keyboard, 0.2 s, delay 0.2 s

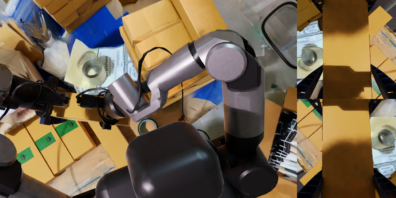R -161 898 144, -44 90 5, 12 0 99, 86. L -298 889 161, 46 88 -5, -12 0 -99, 101. Camera 1145, 0 98 20, 100 0 0

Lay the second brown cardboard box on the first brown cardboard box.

R> x14 L> d2 f3
